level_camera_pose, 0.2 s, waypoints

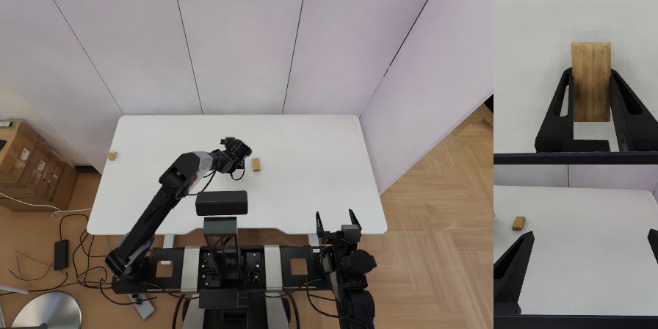R 271 795 276, -6 9 99, 100 -3 6, 98. L -65 994 583, 0 82 57, 100 -1 1, 29. Camera 1036, 0 87 50, 100 0 0
R568699319494509599600497506098 L484749396500582557600499501029

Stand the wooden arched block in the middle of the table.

L485749396500582557600499501014
